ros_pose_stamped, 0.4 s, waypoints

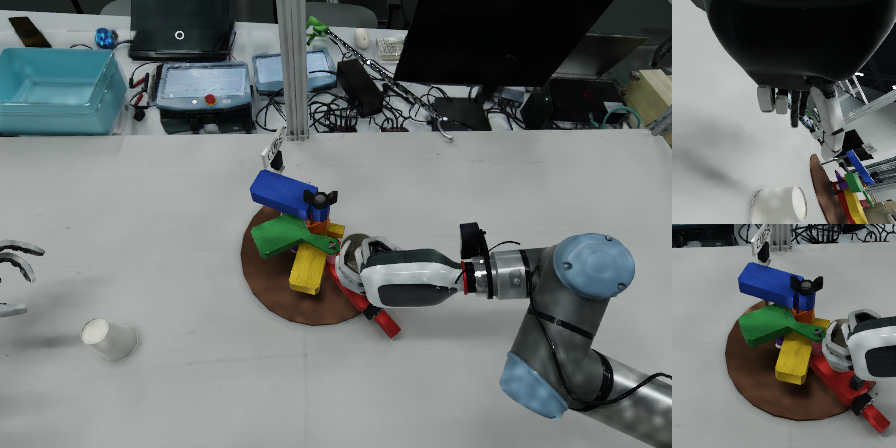R 493 -134 201, 66 23 -71, -32 95 0, 75, tips -28 93 199, -27 181 198, -52 159 185, -19 106 114, -62 116 85. L 457 478 200, 18 -98 -6, -95 -19 23, 105, tips -64 -76 186, -60 -195 189, -84 -159 173, -37 -102 119, -80 -117 77. Camera 186 -29 844, 50 -7 -86, -6 -100 5
right_pose: {position: {x: 0.4933, y: -0.1337, z: 0.2008}, orientation: {x: -0.152, y: 0.913, z: 0.063, w: 0.373}}
right_gripper: {position: 0.0749}
right_thumb: {thumb_x: -0.0282, thumb_y: 0.0927, thumb_z: 0.1987}
right_index: {index_x: -0.0274, index_y: 0.1813, index_z: 0.1979}
right_middle: {middle_x: -0.0515, middle_y: 0.1593, middle_z: 0.1850}
right_ring: {ring_x: -0.0186, ring_y: 0.1060, ring_z: 0.1140}
right_little: {little_x: -0.0622, little_y: 0.1161, little_z: 0.0848}
left_pose: {position: {x: 0.4569, y: 0.4779, z: 0.2000}, orientation: {x: 0.610, y: -0.398, z: 0.472, w: 0.496}}
left_gripper: {position: 0.1050}
left_thumb: {thumb_x: -0.0644, thumb_y: -0.0756, thumb_z: 0.1855}
left_index: {index_x: -0.0596, index_y: -0.1955, index_z: 0.1887}
left_middle: {middle_x: -0.0837, middle_y: -0.1590, middle_z: 0.1729}
left_ring: {ring_x: -0.0371, ring_y: -0.1019, ring_z: 0.1192}
left_little: {little_x: -0.0795, little_y: -0.1169, little_z: 0.0769}

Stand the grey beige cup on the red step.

right_pose: {position: {x: 0.4916, y: -0.1332, z: 0.1946}, orientation: {x: -0.153, y: 0.914, z: 0.063, w: 0.371}}
right_gripper: {position: 0.0667}
right_thumb: {thumb_x: -0.0282, thumb_y: 0.0924, thumb_z: 0.1988}
right_index: {index_x: -0.0275, index_y: 0.1810, index_z: 0.1979}
right_middle: {middle_x: -0.0515, middle_y: 0.1592, middle_z: 0.1849}
right_ring: {ring_x: -0.0185, ring_y: 0.1061, ring_z: 0.1138}
left_gripper: {position: 0.1048}
left_thumb: {thumb_x: -0.0644, thumb_y: -0.0761, thumb_z: 0.1855}
left_index: {index_x: -0.0595, index_y: -0.1960, index_z: 0.1887}
left_ring: {ring_x: -0.0368, ring_y: -0.1020, ring_z: 0.1189}
